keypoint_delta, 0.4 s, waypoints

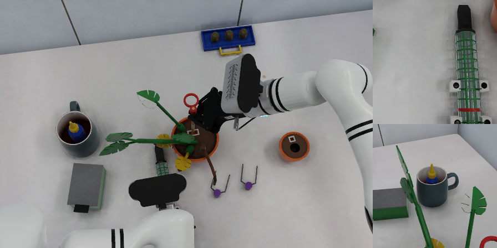R 14 878 351, -70 71 11, 15 0 99, 5. L -30 1013 157, -4 97 25, 98 -1 20, 25. Camera 1030, 0 94 35, 100 0 0

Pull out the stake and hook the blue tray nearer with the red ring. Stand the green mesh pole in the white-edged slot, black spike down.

R500455501500499505498499494 L478487502478501493527500505
